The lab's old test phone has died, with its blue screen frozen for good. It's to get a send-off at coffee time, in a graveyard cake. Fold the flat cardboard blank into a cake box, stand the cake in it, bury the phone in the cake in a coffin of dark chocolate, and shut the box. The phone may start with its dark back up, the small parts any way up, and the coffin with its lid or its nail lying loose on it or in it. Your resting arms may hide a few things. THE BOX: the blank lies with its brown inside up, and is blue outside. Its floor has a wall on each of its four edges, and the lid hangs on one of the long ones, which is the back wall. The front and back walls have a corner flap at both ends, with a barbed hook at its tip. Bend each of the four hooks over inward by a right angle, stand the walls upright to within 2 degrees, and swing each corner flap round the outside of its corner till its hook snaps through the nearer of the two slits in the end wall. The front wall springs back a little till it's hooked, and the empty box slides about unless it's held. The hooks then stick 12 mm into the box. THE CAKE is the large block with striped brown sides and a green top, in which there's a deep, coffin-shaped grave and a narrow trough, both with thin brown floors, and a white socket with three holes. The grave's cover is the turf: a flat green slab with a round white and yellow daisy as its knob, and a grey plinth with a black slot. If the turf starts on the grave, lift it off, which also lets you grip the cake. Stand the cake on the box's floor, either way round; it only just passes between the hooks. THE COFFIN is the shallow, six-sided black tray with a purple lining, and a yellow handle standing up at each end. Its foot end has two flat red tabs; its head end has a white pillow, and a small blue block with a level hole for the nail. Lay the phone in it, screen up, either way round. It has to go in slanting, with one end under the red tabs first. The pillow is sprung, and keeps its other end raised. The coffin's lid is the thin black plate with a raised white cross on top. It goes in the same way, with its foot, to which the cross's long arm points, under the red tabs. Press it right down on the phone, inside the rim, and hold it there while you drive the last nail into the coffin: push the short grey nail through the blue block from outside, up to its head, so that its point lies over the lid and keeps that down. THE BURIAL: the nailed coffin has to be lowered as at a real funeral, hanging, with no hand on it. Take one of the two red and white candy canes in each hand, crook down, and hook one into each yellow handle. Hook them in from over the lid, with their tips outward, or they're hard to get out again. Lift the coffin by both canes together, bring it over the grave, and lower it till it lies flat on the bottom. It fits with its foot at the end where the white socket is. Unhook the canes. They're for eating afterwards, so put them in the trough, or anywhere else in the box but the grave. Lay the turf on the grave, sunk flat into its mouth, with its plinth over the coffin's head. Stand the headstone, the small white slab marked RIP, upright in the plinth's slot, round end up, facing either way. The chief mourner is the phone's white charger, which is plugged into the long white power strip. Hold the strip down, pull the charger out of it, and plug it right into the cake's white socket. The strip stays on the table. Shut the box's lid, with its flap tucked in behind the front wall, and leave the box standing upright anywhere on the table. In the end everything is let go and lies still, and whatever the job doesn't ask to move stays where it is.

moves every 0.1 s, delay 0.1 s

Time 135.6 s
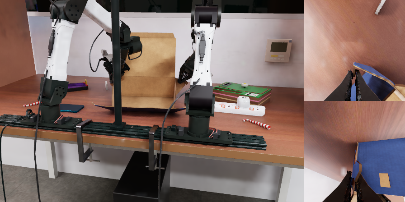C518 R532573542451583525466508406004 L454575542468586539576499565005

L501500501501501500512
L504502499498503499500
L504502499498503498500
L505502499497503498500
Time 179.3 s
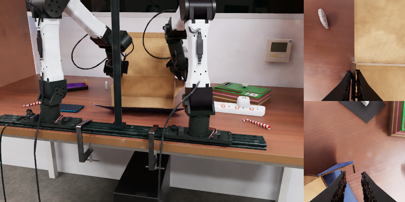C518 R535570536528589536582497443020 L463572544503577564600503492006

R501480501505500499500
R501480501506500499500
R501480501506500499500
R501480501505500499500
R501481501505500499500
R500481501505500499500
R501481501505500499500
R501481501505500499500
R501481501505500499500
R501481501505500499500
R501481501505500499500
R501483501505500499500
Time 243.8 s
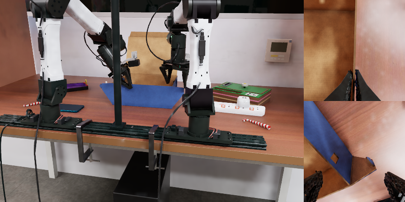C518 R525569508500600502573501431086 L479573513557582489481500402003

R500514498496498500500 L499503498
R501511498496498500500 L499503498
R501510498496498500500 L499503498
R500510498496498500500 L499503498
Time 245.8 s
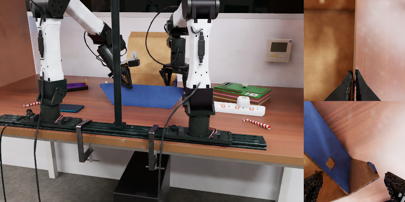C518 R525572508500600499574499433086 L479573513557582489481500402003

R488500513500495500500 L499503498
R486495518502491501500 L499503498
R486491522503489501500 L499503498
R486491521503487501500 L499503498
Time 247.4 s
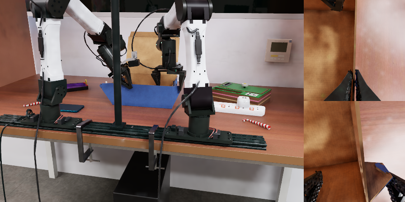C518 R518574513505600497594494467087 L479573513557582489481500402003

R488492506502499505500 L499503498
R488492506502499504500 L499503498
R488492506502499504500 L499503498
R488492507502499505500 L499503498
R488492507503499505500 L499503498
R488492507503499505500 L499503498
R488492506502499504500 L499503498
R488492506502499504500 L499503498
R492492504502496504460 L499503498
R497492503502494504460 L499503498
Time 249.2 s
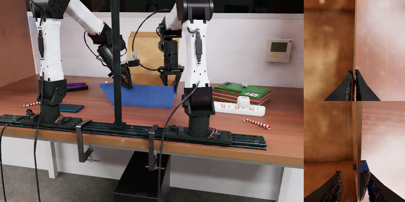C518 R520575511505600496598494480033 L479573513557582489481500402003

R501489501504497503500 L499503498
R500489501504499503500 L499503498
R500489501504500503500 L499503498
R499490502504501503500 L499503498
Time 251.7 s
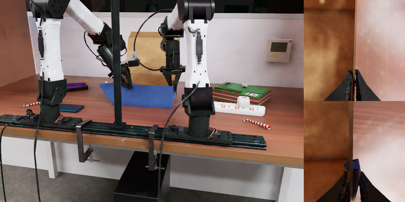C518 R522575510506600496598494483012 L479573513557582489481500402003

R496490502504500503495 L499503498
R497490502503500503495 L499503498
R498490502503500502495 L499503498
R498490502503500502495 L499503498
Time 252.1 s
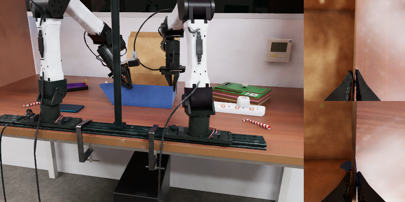C518 R521575510504600496598496482005 L479573513557582489481500402003

R498490502503500502500 L499503498
R498490502503500502507 L499503498
R498490502503500502500 L499503498
R498490502503500502500 L499503498
R498490502504500502500 L499503498
R498490503504500501500 L499503498
R499490502503500501500 L499503498
R499490502503500501500 L499503498
R499490503504500501500 L498503498
R498490503504500501500 L499503498
R498490502503500501500 L499503498
R499490502503500501500 L498503498
R499490503504500501500 L499503498
R499490503504500501500 L499503498
R499491503504500501500 L492493500500500501528
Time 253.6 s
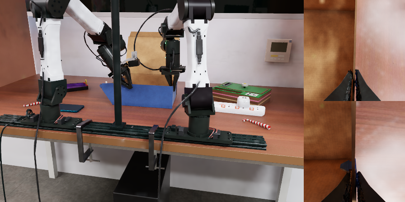C518 R521575510504600496598496482006 L479573513557582489481500402003

R499491502503500501500 L485483501500500501528
R499492502 L482471507501497500517
R500494502 L483457517505494498500
R501495503 L488455520506489498500
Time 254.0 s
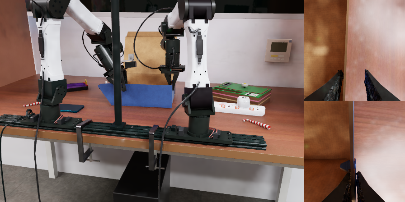C518 R520574510501600497599498484005 L473574509551584480485486402030

R502495503503502499500 L493456522506484499500
R502494504503502499500 L495461522504479500500
R502494503503502499500 L493465522502476502500
R502494503503502499500 L491467521501475503500
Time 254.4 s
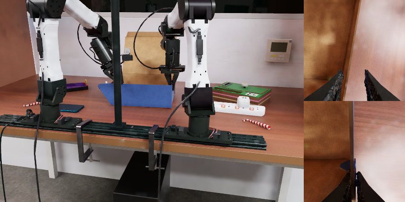C518 R520574510501600496599498484005 L469568511549585482504477403030

R502495503503502499500 L491467522501474504500
R502495503503502499500 L491468522502474504500
R502495503503502499500 L491469522502474504500
R502495503503502499500 L490470521502474504500
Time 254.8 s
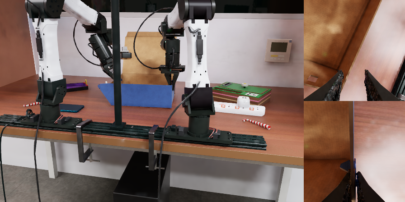C518 R520574510501600496599498484005 L466566512546587484527469409030

R502495503503502499500 L489471521502474504500
R501495503 L489472521502474504500
R500497502 L489472521501474505500
R500498502 L489472521501473505500
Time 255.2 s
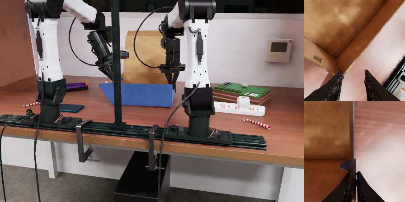C518 R520573510502600498599497483005 L463564514542590486551464422030

L489474522501473505500
L489478521501473505500
L488480520500474506500
L488482520499474506500
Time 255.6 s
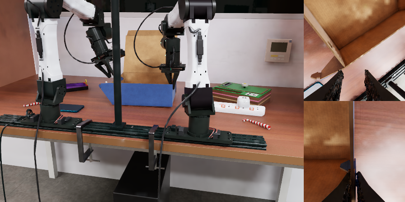C518 R521573510503600498599497483005 L459562516537592487574463444030

L488483521499474506500
L488484520499474506500
L487484520499474507500
L487484520499474507500
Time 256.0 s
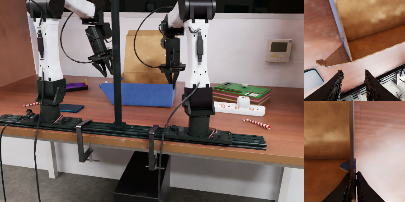C518 R521573510503600498598497483005 L456561517533593486587464466030

L487485520499474507500
L487486520499474507500
L487487520499474507500
L487488520499474507500
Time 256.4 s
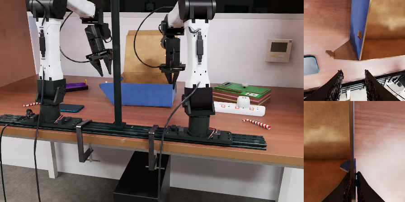C518 R521573510503600499598497483005 L452562519528594482596471497030

L486488519499474508500
L486489519499475508500
L486489519499475508500
L486491520499475508500
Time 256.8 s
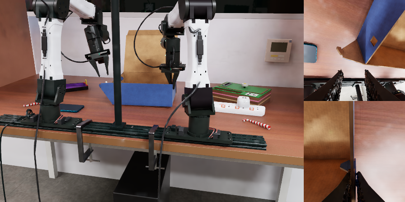C518 R521573510502600499598497483005 L449562520526594478596479520030

L486492519499475508500
L486493519500476508500
L487493518501478507500
L489493517502482506500
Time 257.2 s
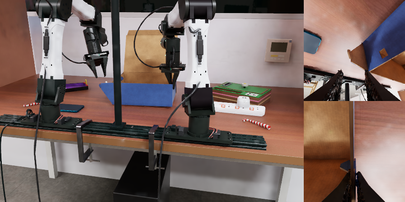C518 R521573510502600499598497483005 L446564522524594474589490545030

L489493516502484506500
L490493516502485506500
L489493517503485506500
L490492517504487505500
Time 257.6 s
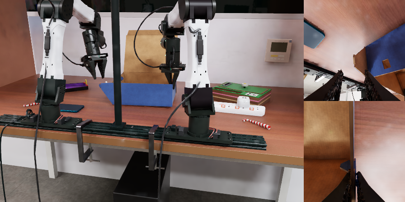C518 R521573510502600499598497483005 L444567523523593470579500561030

L492490516506492504500
L494489515507496503500
L495488514508498502500
L495488514509499501500
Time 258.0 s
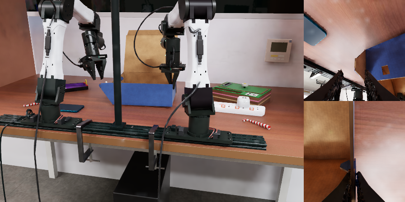C518 R521573510502600499598497483005 L443567523523592469575504566030

L495488514509500501500
L495488513509500501500
L495488513509500501500
L495488513509500501500
L495488513509500501500
L495488513509500501500
L495488512508501501500
L497490509507501501500
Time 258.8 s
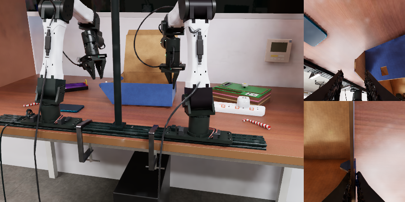C518 R520572511502600499598497483005 L442566525522593472574503567030

L498492506506501500500
L499493504505501500500
L500493503504501500500
L500492503504501500500
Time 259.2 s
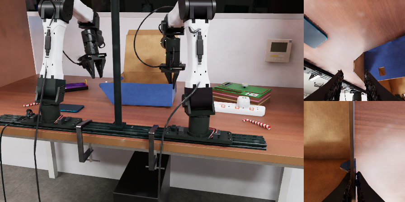C518 R520572511502600499598497483005 L442566526521594472574503567030

L500493504505501499500
L500493504505501499500
L500493503504501499500
L500493502504501499500
L500493503504501499500
L500493503504501499500
L500493503504501499500
L500493503504501499500
L500493503504501499500
L500493503504501499500
L500495502503501499500
L500497501
hold
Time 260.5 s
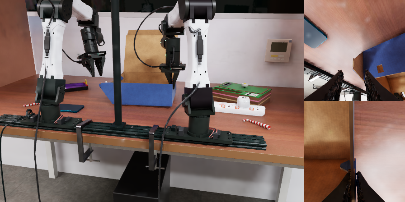C518 R520572511502600499598497483005 L441564526522594475574501567030

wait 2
R500503500
R500505500
R500507499
R501510496
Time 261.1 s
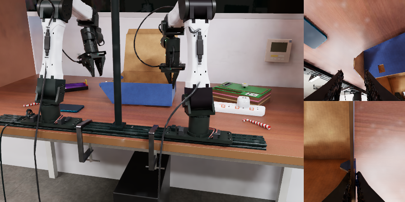C518 R520572512502600501598498483005 L441564526522594475575500566030

R501510494
R501510492496500499500
R502510490495500499500
R502510491496500499500
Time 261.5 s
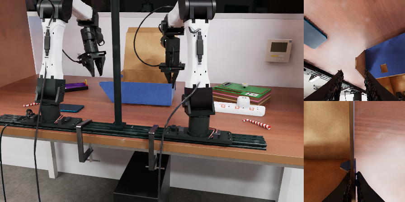C518 R520572513502600503598499483005 L441564526522594475575500566030

R502510491496500499500
R502510490495500499500
R502510490495500499500
R501510491496500499500
R502510491496500499500
R502510490495500499500
R501510490495500499500
R501510491496500499500
R501510491496500499500
R501510490495500499500
R501510490495500499500
R501510491496500499500
R501510491496500499500
R501510490495500499500
R502513488494500499500
R502515486493500499500
R502517483492500499500
R503516483492500499500
R503516484493500499500
R503514486493500499500
R503514487494500499500
R502510491496500499500
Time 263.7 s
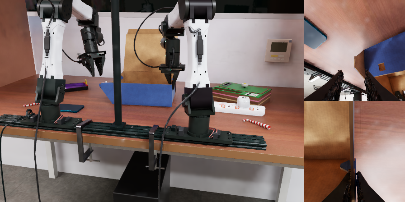C518 R520573512502600501598498483005 L441564526522594475575500566030

R501507495497500499500
R501507495497500499500
R501508495497500499500
R501507495497500499500
R501508494497500499500
R501508494497500499500
R501507494497500500500
R500508494497500500500
R500508494497500500500
R501508494497500499500
R501508494497500499500
R501508494497500499500
R501508494497500499500
R501508494497500499500
R501508493496500499500
R501508493496500500500
R500508494497500500500
R500508493497500499500
R501508493497500499500
R501508493496500499500
R501508493496500499500
R501508493496500499500
R501508493496500500500
R501508493496500500500 L501506500501499500500
R501508493496500499500 L502511499
R501508493497500499500 L502516495500498500500
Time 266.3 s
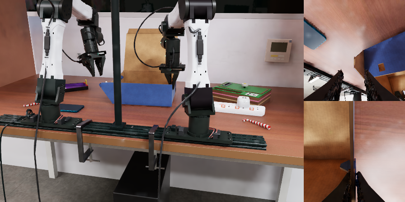C518 R520573512502600502598498482005 L442564528523595479575497566030

R501508493497500499500 L502520489498498500500
R501508493496500499500 L502521488497498500500
R501508493496500499500 L503518488497499500500
R501508493496500499500 L503516488497499500500
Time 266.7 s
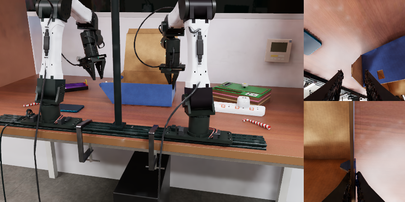C518 R520573512502600502598499482005 L442569528523595481574496567030

R501508493496500499500 L502512489497499500500
R500508493496500500500 L502511489497499500500
R500507493497500500500 L503512490497499499500
R500507494497500499500 L503514490497499499500
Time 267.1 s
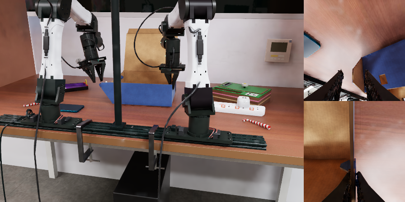C518 R520573512502600502598499482005 L442571527523596482573495568030

R501507493497500499500 L504514489497499499500
R501507493497500499500 L503511489497499499500
R501507493496499500500 L503508489496499500500
R500507493496499500500 L503506490496500500500
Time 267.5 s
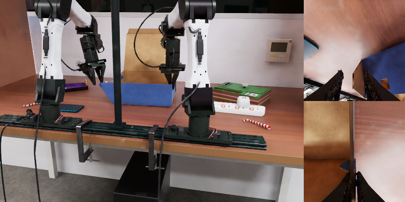C518 R520573512502600502598499482005 L442573527524596483573494569030

R500507494497499500500 L503506491497500500500
R501507494497499499500 L503506491497500500500
R501507494497500499500 L503506491496500500500
R501507494497499499500 L503506491496500500500
R501507494497499499500 L503506491497500500500
R500507494497499499500 L503506491497500500500
R500507494497499500500 L503506491496500500500
R500507494497499500500 L503506491496500500500
R500507494497499500500 L503506491497500500500
R501507494497499499500 L503506491497500500500
R501507494497499499500 L504508488496501500500
R501507494497500499500 L504510486495501499500
R501507494497500499500 L504510486495501499500
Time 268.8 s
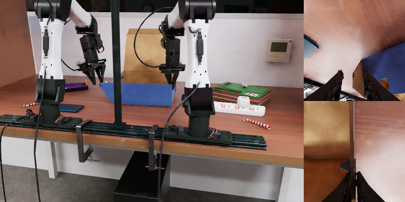C518 R520573512502600502598498482005 L442573527524596483572494569030

R500507494497499499500 L505508488495501499500
R500507494497499500500 L504505492497501500500
R500507494497500500500 L503504495
R500507494497499500500 L503504495
R501507494497499499500 L503504495
R501507494497499499500 L503504496
R501507494497500499500 L503504496
R501507494497499499500 L503504496
R501507494497499499500 L503504496
R500507494497500500500 L503504496
R500507494497500500500 L503504496
R500507494497499499500 L502504497
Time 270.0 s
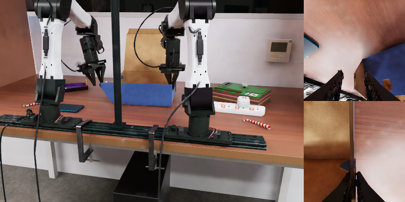C518 R520573512502600502598498482005 L442574526524595482572495569030

R501507494497499499500 L501504497
R501507494497500499500 L501504497
R500507494497500500500 L501504497
R501507494497500500500 L501504497
R501507494497499499500 L501504497
R501507494497499499500 L501504497
R501507494497499499500 L501504497
R501507494497500499500 L500503497
R500507494497500500500 L500503497
R500507494497499500500 L500504498
R500507494497499499500 L500503498
R501507494497499499500 L500503498
R501507494497499499500 L500503498
R500507494497499499500 L500503498
R500507494497499500500 L500503498
R500507494497500500500 L500503498
R500507494497500500500 L499502499
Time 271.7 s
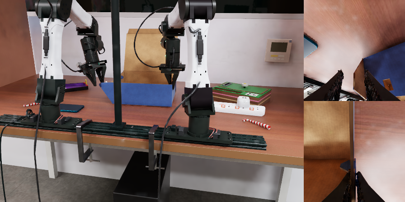C518 R520573512502600502598498482005 L443574525524595481573495569030

R501507494497499499500 L499501499
R501507494497499499500
R501507494497499499500 L499501499500499500470
R501507494497499499500 L499501499500499500470
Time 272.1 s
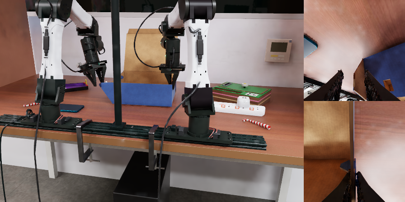C518 R520573512502600502598498482005 L443574525524595481573495569009

R501507494497500499500 L499501498500499500492
R500507494497500500500 L499501498
R500507495497500500500 L499500498
R500506495
R501506495
R501506495
R501506495 L500500499500508500498
R501506495 L501500500501516501498
R501506495 L502500502502523501498
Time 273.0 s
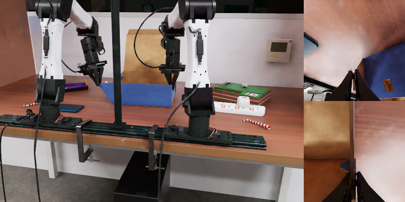C518 R520574512502600501598498482005 L443575525524595479574496568002

R501505497 L503498505502527501498
R501504497 L503498506502529501498
R500504498 L503499506503530501498
R500503498 L503499506503530500498
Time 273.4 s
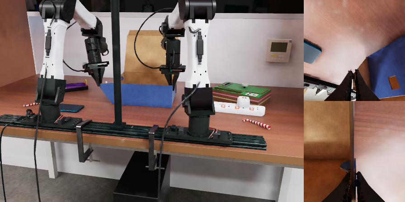C518 R520574511501600500598499482005 L444575525516595474589498546002

R500503498 L503499506503531500498
R500503498 L503498506503531500498
R500503498 L503499506503531500498
R500503498 L503499506503531500498
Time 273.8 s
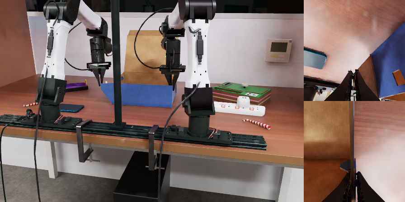C518 R520574511501600500598499482005 L445575525509595471597498523002

R500503498 L503499506503531500498
R500503498 L503499507503531500498
R500503498 L502499507503531501498
R500503498 L502499507503531501498
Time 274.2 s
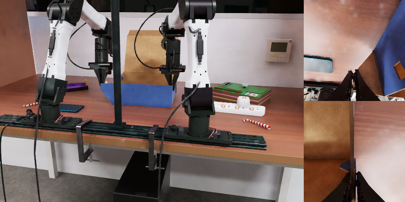C518 R520574511501600500598499482005 L446575524500595470600499495002

R500503498 L502499507503531500498
R500503499 L502499507502531500498
R500503499 L502499508502531500498
R500503499 L502499508502531500498
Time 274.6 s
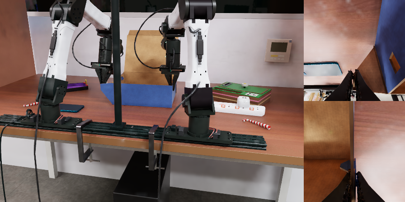C518 R520574511501600500598499482005 L447575523491596472595499468002

R500503499 L502499508502531500498
R500503499 L501499508502523500498
R500503499 L500499509502515500498
R500502499 L499499509502509499498
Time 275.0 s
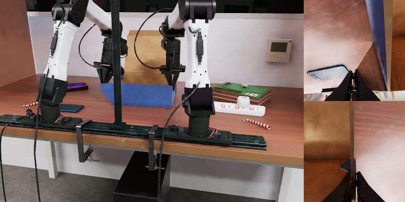C518 R520574511502600500598499482005 L449575523484596475584500446002

R500502499 L499499509502506499498
L499498508501505499498
L499498507501504499498
L500499508502504499498
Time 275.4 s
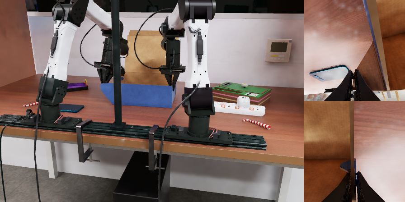C518 R520575511501600500598499482005 L449575523483595476583500443002

L500499509502504499498
L499499508501504499498
L499498507501504499498
L500499508502504499498
L500499508502504499498
L500499508502504499498
L499499507501504499498
L499498507501503499518
L499499507501503499518
L500499508502503499512
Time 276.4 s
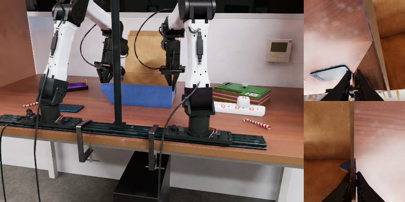C518 R520575511501600499598499482005 L449575523483595476582500442013

L500499508502502500500
L499499507
L499499508
L499499508
L499499508
L500499508
L500499508
L499498507
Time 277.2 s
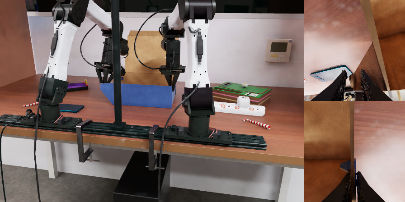C518 R520575511501600499598499482005 L449575523483595475581500442019

L500497508
L500497508
L500497508
L499498507
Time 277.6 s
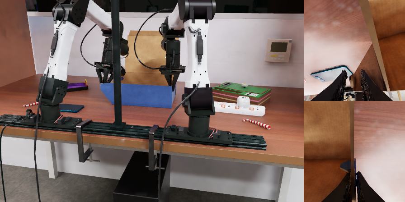C518 R520575511501600499598499482005 L449575523483595475581500442019

L499498507
L499498507
L499498507
L499498507
L500488507
L500478508
L500470509504502498500
L500468509506502497500
L500476507506501498500
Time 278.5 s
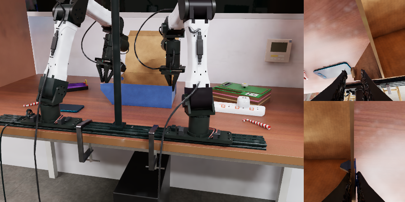C518 R520575511501600499598499482005 L449570524483596476581500441019

L499481506506501498500
L498484505505501498500
L498485504505501498500
L498485504505501498500
L498485504505501498500
L498485504505501498500
L498485504505501498500
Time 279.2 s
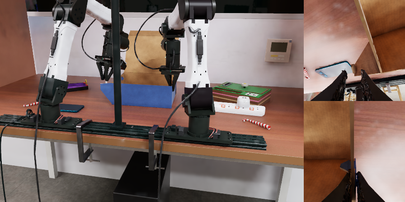C518 R520575511501600499598499482005 L450568525484596477581500441019

L498487504504500499500
L498492504
L498498502
L498501501
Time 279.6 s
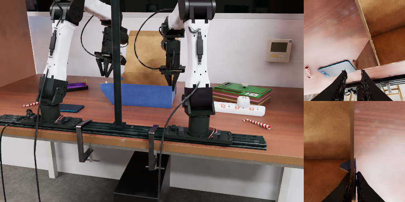C518 R520575511501600499598499482005 L450564525485597481580500440019

L498501501
L498501501
L498501501
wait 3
L503493503503494499540
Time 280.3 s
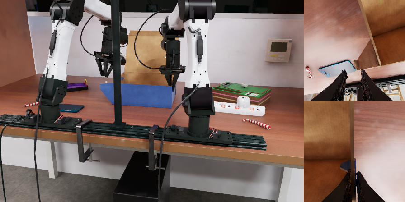C518 R520575511501600499598499482005 L449564526485597481580501441019

L507486506507487497540
L508482506509480497540
L508481504509476496529
L508482501507474496516
